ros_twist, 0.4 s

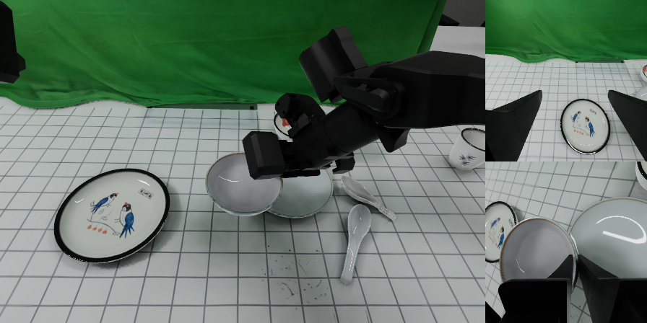R 384 -36 89, 28 44 -85, 35 -87 -34, 5. L 356 303 287, 77 0 -64, 1 -100 1, 84. Camera 96 35 426, 68 -4 -74, -2 -100 3

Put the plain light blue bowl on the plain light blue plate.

right_twist: {linear: {x: 0.102, y: -0.214, z: -0.046}, angular: {x: 0.00, y: 0.00, z: -0.46}}
right_gripper: {position: 0.000}
left_twist: {linear: {x: 0.000, y: 0.000, z: 0.000}, angular: {x: 0.00, y: 0.00, z: 0.00}}
left_gripper: {position: 0.084}
